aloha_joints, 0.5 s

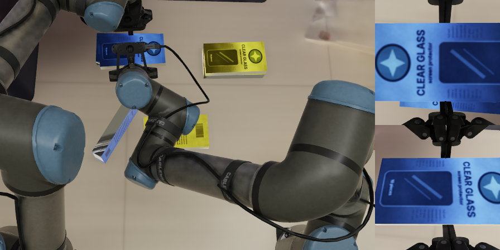R joints -24 -114 -110 -28 64 55, 491 75 87, 54 5 -84, 9 -100 0, 0. L joints -104 -121 -84 -69 88 160, 602 86 98, -9 -1 -100, -9 100 0, 0. Camera 1 -1 1236, 28 -6 -96, -1 -100 6
[-1.819, -2.112, -1.461, -1.197, 1.534, 2.798, 0.00, -0.426, -1.988, -1.921, -0.493, 1.110, 0.965, 0.00]

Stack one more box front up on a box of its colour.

[-1.799, -2.174, -1.417, -1.190, 1.538, 2.866, 0.00, -0.451, -2.075, -1.836, -0.500, 1.099, 0.991, 0.00]
